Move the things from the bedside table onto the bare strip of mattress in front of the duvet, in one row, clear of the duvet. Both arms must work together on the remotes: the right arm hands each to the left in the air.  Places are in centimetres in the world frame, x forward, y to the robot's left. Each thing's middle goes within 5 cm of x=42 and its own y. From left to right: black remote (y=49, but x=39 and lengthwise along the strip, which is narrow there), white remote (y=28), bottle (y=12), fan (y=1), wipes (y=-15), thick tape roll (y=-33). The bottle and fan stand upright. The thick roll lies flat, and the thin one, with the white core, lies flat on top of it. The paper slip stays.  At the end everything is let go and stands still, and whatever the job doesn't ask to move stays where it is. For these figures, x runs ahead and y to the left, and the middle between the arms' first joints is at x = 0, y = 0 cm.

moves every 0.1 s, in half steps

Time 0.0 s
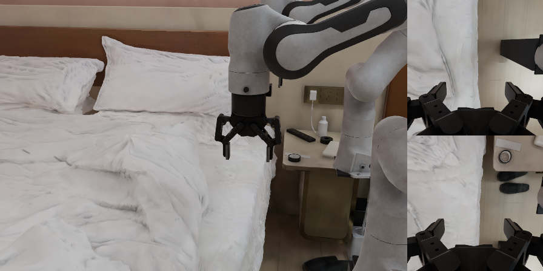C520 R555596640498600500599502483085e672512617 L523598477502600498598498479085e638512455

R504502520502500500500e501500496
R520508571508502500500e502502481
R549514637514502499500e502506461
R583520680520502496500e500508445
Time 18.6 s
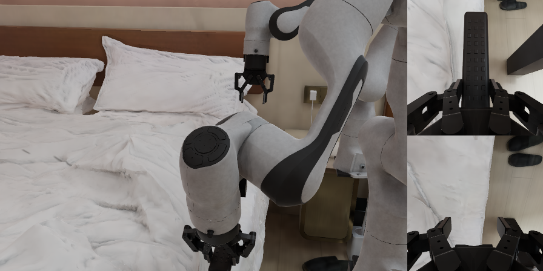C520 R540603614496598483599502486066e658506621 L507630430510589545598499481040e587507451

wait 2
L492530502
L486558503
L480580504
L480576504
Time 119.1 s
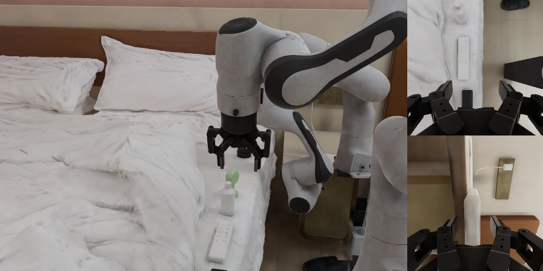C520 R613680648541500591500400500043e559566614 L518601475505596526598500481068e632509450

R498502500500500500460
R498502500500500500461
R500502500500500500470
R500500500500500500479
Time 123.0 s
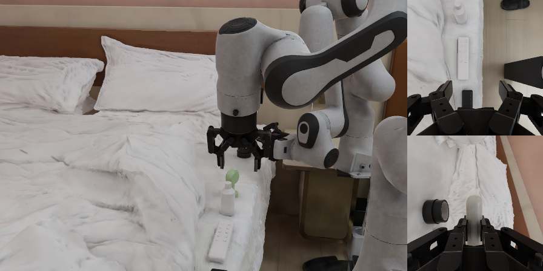C520 R546638626438507578501401510015e599517603 L518601475505596526598500481068e632509450

R445512445496446493490e526486496
R457516436496446491490e526486498
R469516435498450490490e527486500
R482518436500452490490e524490499
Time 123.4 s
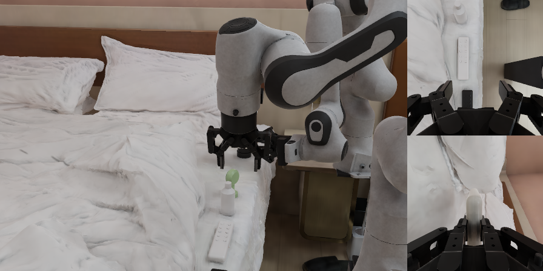C520 R538641612413514548490401510015e604515602 L518601475505596526598500481068e632509450

R493518438499456488490e522490499
R502516444499462488490e523488503
R507512456500468490490e519490504
R508514461500474492490e511496502
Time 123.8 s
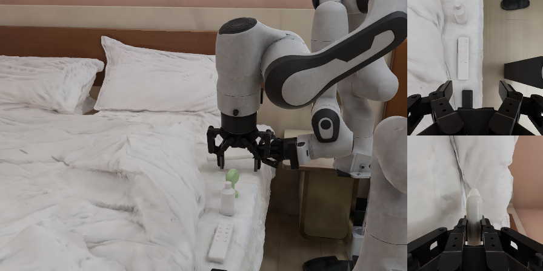C520 R539644600405521522480402506015e608513602 L518601475505596526598500481068e632509450

R507512476501482494490e506498501
R503506487502490498490e504498501
R501502496e502498500
hold
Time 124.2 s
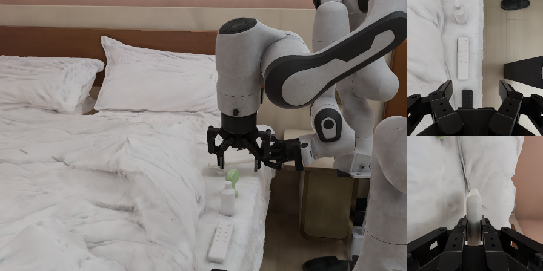C520 R540646597404523516478403504015e608513602 L518601475505596526598500481068e632509450

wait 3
R500518500
R500534500498500502490
R500536500
R498528500501500504490
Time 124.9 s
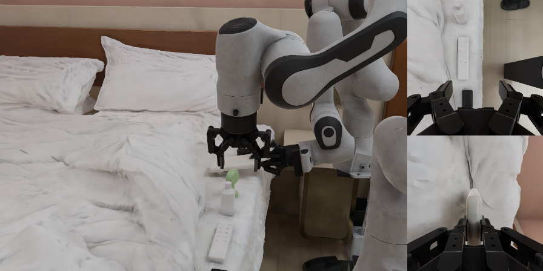C520 R540651597404521516479402504015e601518597 L518601475505596526598500481068e632509450

R500518498
R502520500
R500518502
R498512500
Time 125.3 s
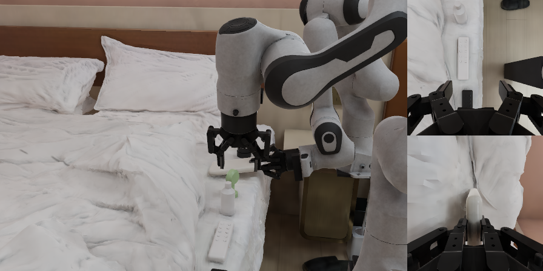C520 R540654597403521516480402503015e597522595 L518601475505596526598500481068e632509450

R500512498498500502490
R500514500
R498510502498500492520
R496504501496502482520
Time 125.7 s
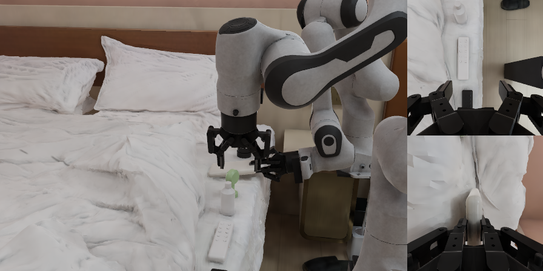C520 R540657597404523516477403505019e596523594 L518601475505596526598500481068e632509450

R494498501497502476530
R495496503497500478522
R501502504497500486514
R501502504499500496505
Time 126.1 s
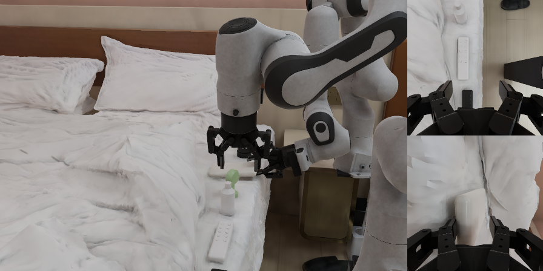C520 R539656597407535515466406507045e602516602 L518601475505596526598500481068e632509450

hold
hold
hold
hold
R521500495
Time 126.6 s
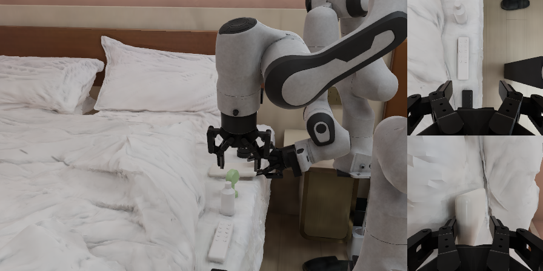C520 R540656597407534515466406506045e603515602 L518601475505596526598500481068e632509450

R543500491
R553474488
R547444492
R521414495498500492511
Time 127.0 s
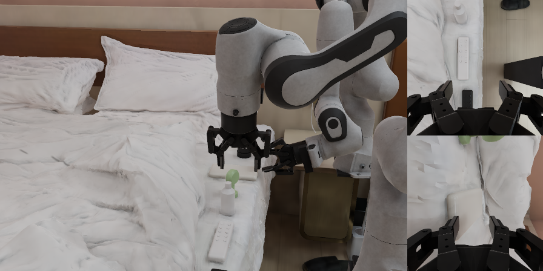C520 R548649595408535515466406507046e615511605 L518601475505596526598500481068e632509450

R505404497498500482511
R487400495496500472518
R483408496495502466510
R480416494494502462519
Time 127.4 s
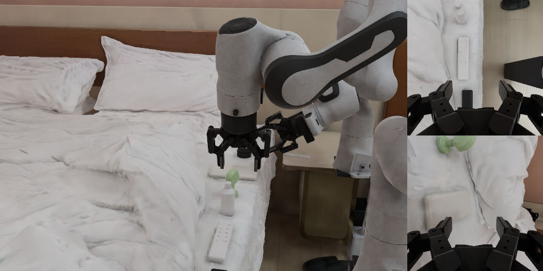C520 R546629593416553513448415511065e651505626 L518601475505596526598500481068e632509450

R478414495494500462511
R489450496497500478509
R500486502500500492500
R508510500
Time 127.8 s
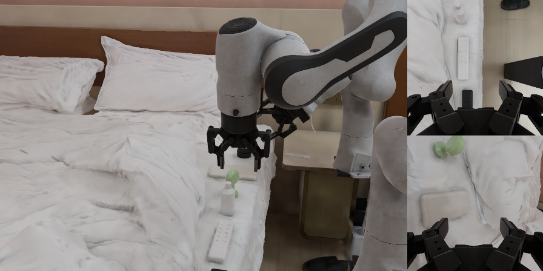C520 R544620593424564512438423512075e662508630 L518601475505596526598500481068e632509450

R502504500
hold
hold
hold
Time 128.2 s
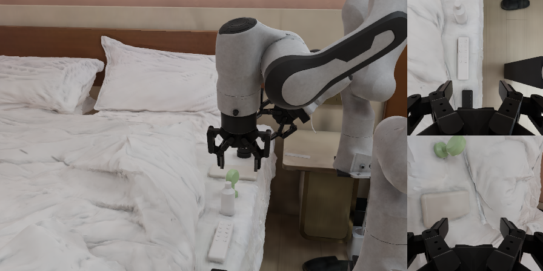C520 R544621593424564512438423512075e662508630 L518601475505596526598500481068e632509450

hold
hold
hold
hold
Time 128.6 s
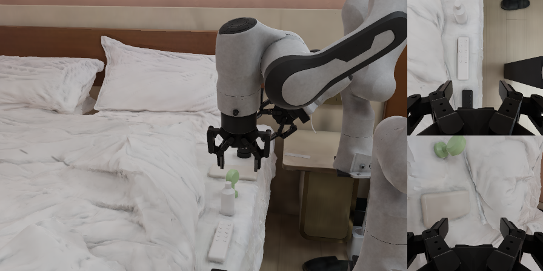C520 R544621593424564512438423512075e662508630 L518601475505596526598500481068e632509450

hold
hold
hold
hold
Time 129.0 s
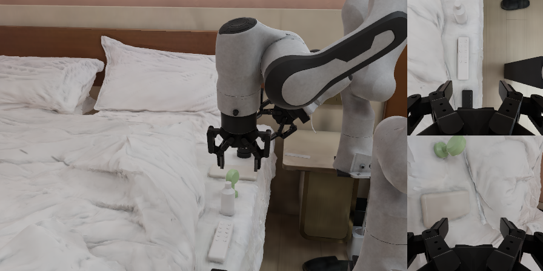C520 R544621593424564512438423512075e662508630 L518601475505596526598500481068e632509450

done
